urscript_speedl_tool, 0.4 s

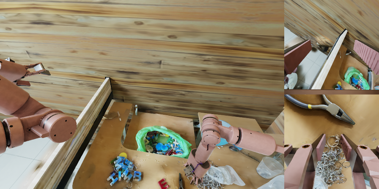R 236 729 273, 0 100 -1, -38 0 93, 32. L -410 281 466, 0 62 79, 88 -37 29, 81. Base. Camera 743, 0 61 79, 100 0 0

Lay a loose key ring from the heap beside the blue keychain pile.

speedl(in_tool([-0.002, 0.005, -0.001, -0.01, 0.01, 0.01]), a=5) # right
rq_move(204) # right
speedl(in_tool([0.000, 0.000, 0.000, 0.00, 0.00, 0.00]), a=5) # left
rq_move(0) # left
set_base([0.000, 0.000, 0.008])
